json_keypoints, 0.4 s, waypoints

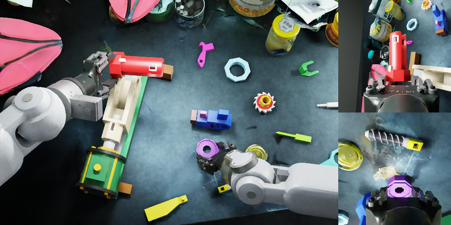R 359 -137 15, 47 16 -87, -33 94 0, 55. L 551 49 249, 52 -53 -67, -70 19 -69, 56. Camera 91 33 1278, 30 -7 -95, -23 -97 0
{"right": {"points": [301.9, -156.5, 118.5, 371.0, -172.1, 14.6, 346.5, -101.4, 14.6]}, "left": {"points": [489.5, 112.4, 330.1, 524.8, 56.2, 223.1, 578.1, 41.7, 275.4]}}

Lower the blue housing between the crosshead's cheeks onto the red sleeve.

{"right": {"points": [287.4, -162.3, 146.7, 357.7, -183.7, 42.3, 329.1, -101.3, 42.6]}, "left": {"points": [513.4, 228.3, 325.2, 563.7, 168.8, 232.3, 588.2, 162.3, 256.4]}}
